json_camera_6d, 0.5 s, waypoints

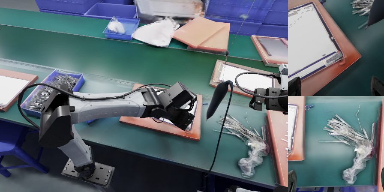R 410 35 514, 11 24 96, 97 17 -15, 98. L 157 80 643, 55 23 80, 63 51 -58, 79. Camera 719, 0 -64 -76
{"right": {"position": [0.410, 0.035, 0.514], "rotation": [0.202, -0.955, 0.215, 0.973, 0.171, -0.152], "gripper": 0.098}, "left": {"position": [0.157, 0.080, 0.643], "rotation": [0.544, -0.827, -0.143, 0.630, 0.515, -0.581], "gripper": 0.079}}

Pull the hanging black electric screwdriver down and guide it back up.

{"right": {"position": [0.410, 0.035, 0.514], "rotation": [0.201, -0.956, 0.216, 0.974, 0.171, -0.151], "gripper": 0.098}, "left": {"position": [0.178, 0.038, 0.592], "rotation": [0.376, -0.724, -0.577, 0.411, 0.689, -0.597], "gripper": 0.080}}
